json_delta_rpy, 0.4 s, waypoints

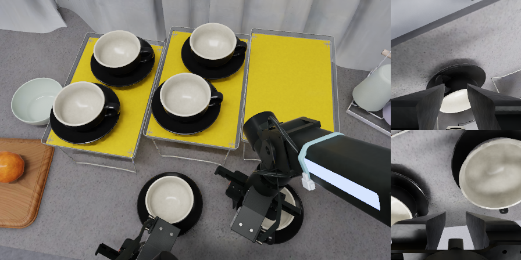R 280 -97 104, -22 28 -93, -48 -87 -14, 30. L 201 91 101, 51 -2 -86, 45 86 25, 31. Camera 149 -9 752, 43 1 -90, -2 -100 -2

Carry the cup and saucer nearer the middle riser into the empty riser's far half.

{"right": {"position": {"x": -20.3, "y": 40.8, "z": -11.7}, "rotation": {"roll": 13.0, "pitch": -11.6, "yaw": -10.7}, "grip": 0.28}, "left": {"position": {"x": 4.2, "y": 20.0, "z": -7.4}, "rotation": {"roll": 3.1, "pitch": 8.1, "yaw": -36.1}, "grip": 0.32}}
